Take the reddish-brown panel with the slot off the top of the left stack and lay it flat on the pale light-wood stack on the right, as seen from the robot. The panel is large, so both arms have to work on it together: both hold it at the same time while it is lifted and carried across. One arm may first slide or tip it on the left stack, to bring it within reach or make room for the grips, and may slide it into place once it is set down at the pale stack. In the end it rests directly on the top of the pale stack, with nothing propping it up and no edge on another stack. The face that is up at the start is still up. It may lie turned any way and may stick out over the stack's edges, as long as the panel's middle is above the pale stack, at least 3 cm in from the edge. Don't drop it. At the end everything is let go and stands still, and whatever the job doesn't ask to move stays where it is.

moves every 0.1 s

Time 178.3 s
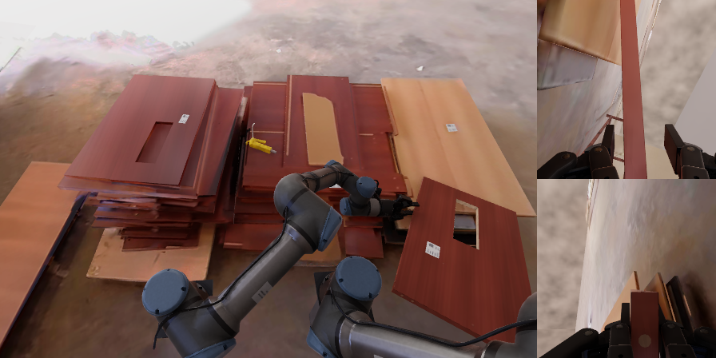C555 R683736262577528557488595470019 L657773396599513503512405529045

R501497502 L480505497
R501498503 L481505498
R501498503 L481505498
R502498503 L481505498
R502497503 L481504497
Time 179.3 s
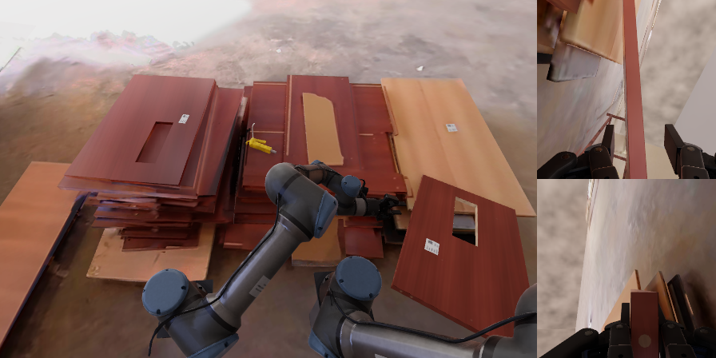C555 R683735265577528557488595470019 L642771396599513503512405529045

R502498505 L482501497
R502498505 L482501497
R502498505 L482501497
R502498505 L482500498
R502498504 L482500497
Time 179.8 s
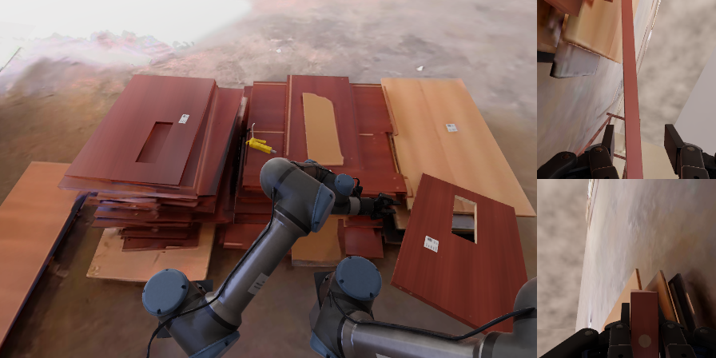C555 R684735268577528557488595470019 L635768396599513503512405529045

R501498504 L482500497
R502499504 L483500497
R502499505 L483499498
R502498505 L484497497
R501498505 L484497497
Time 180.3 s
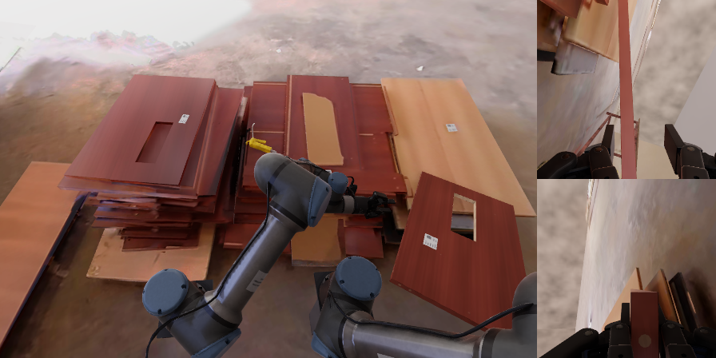C555 R684735270577528557488595470019 L629765396599513503512405529045

R502498504 L484497497
R502498504 L483497497
R502498504 L483497497
R502498505 L484497497
R502499505 L485496498
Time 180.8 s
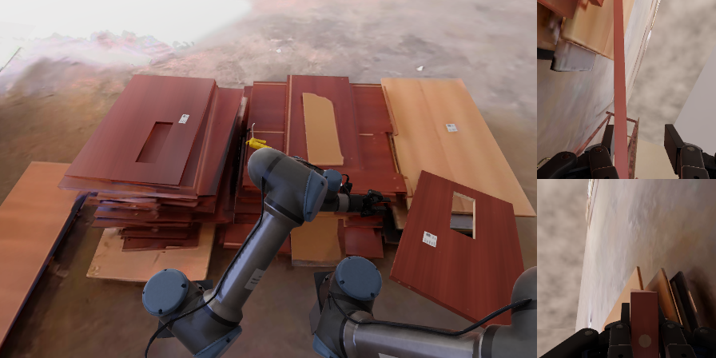C555 R684735273577528557488595470019 L623760395599513503512405529045

R502498505 L486495497
R502498504 L486494497
R502498504 L486494497
R502498504 L486494497
R502498505 L486494497
